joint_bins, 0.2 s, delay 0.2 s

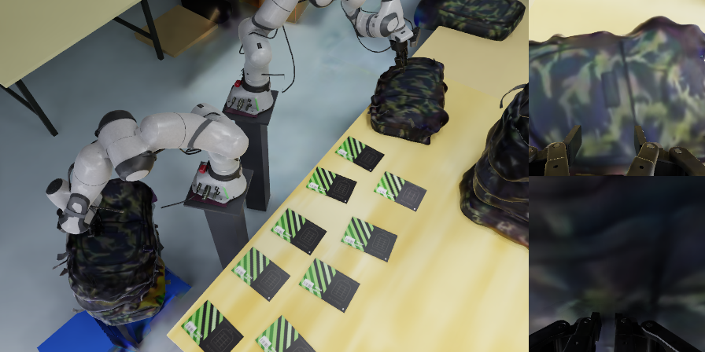R joints -125 53 -26 -108 41 144 -22, -498 -517 41, 11 4 -99, -38 93 -1, 16. L joints 28 36 -1 -103 -37 153 68, 658 553 227, 40 -12 -91, -19 -98 5, 59. Camera 411 -1104 1517, -17 56 -81, 97 24 -4

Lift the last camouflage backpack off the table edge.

119 153 127 168 121 98 138 1 121 147 132 147 129 130 113 172
